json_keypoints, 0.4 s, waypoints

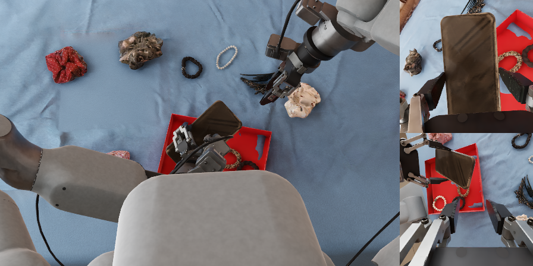R 474 -145 209, -13 45 -88, 89 -34 -31, 43. L 417 -10 107, 66 -15 -74, -62 -66 -42, 79. Camera -36 14 1327, 36 -1 -93, -4 -100 0
{"right": {"points": [490.1, -199.2, 314.6, 446.2, -134.2, 218.4, 502.4, -155.4, 199.1]}, "left": {"points": [338.5, 7.3, 195.2, 386.9, -43.0, 85.8, 448.1, 22.5, 127.4]}}

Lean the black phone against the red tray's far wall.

{"right": {"points": [528.7, -182.6, 316.0, 469.1, -117.1, 228.9, 524.7, -133.0, 202.3]}, "left": {"points": [346.2, 9.6, 179.9, 417.9, -32.7, 88.8, 455.8, -12.0, 127.4]}}
